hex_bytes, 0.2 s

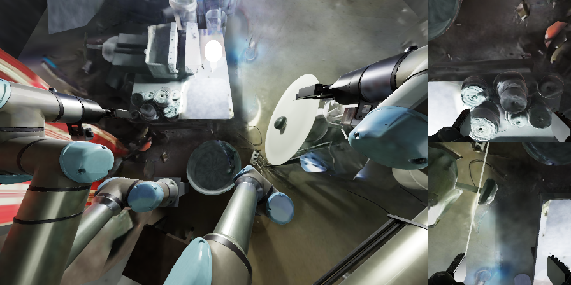R 323 341 268, -2 88 48, -100 -3 2, 87. L -391 439 254, 1 91 41, -100 0 1, 88. Camera 1216, 0 95 30, 100 0 0

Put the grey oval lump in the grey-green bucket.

800800800800800800013A0E92C99F7F88677F2000
